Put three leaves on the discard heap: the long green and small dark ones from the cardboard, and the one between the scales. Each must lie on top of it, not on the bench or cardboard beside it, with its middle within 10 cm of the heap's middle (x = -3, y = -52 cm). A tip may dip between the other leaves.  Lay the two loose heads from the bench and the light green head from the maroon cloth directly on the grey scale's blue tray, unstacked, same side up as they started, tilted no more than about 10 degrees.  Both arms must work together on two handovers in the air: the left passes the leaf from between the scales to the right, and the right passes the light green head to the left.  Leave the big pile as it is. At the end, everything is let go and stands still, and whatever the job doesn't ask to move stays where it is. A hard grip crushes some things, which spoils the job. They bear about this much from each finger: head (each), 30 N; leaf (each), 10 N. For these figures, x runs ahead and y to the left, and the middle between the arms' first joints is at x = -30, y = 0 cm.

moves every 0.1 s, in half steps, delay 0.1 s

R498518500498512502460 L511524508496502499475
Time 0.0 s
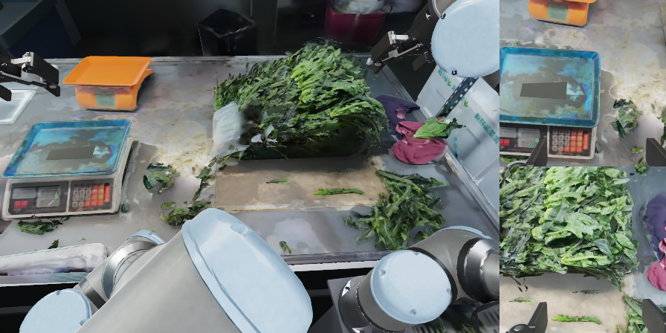C550 R577575385495589546599499511087 L396577363497589546599497513087

R496536499495522505460 L520548516492504501475
R495576493488546510460 L541594533486508502475
R492610488483566515490 L559632549477512502490
R490644478479584519460 L575664562473516501484
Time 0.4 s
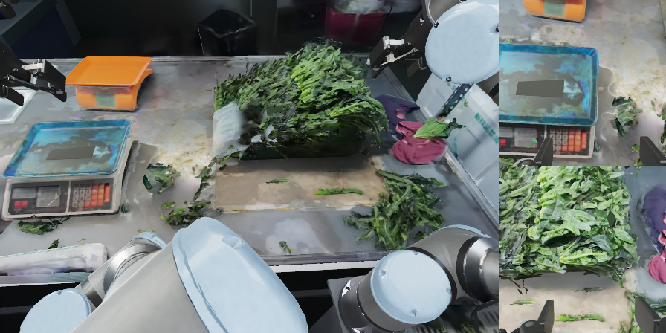C550 R577579385498590544600502502070 L398582365497590543599498511072

R489668468476596520466 L585682570469518503500
R487686459474604522480 L591692573467520502500
R488696453472606522482 L595698573467520502500
R487702449472608522489 L595700573467520502500
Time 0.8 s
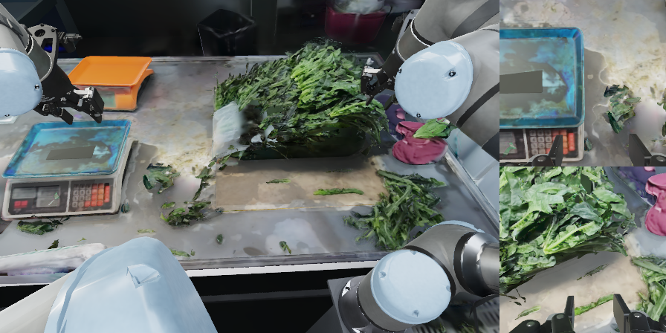C550 R576598382504594535593509464036 L407603373499595532600499504063

R487706449472608522500 L595702571467520502500
R486710451472610523500 L592706569465520502500
R485712455472610523500 L588706566465520504500
R483708467474606522500 L577694558467520502500
